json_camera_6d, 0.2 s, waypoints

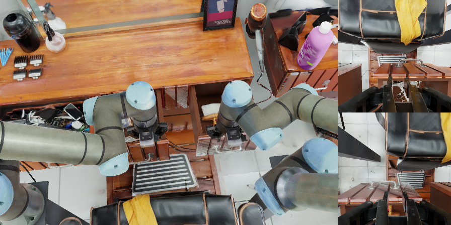R 190 88 1150, 2 45 89, -99 10 -3, 30. L -70 89 1148, 2 45 89, -99 11 -3, 26. Camera 1334, -2 -45 -89
{"right": {"position": [0.190, 0.088, 1.150], "rotation": [0.106, 0.888, -0.448, -0.994, 0.102, -0.033], "gripper": 0.030}, "left": {"position": [-0.070, 0.089, 1.148], "rotation": [0.111, 0.888, -0.446, -0.994, 0.108, -0.033], "gripper": 0.026}}

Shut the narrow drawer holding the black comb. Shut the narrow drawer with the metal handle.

{"right": {"position": [0.179, 0.117, 1.192], "rotation": [0.105, 0.886, -0.452, -0.994, 0.102, -0.030], "gripper": 0.030}, "left": {"position": [-0.130, 0.126, 1.142], "rotation": [0.113, 0.888, -0.446, -0.993, 0.110, -0.033], "gripper": 0.025}}
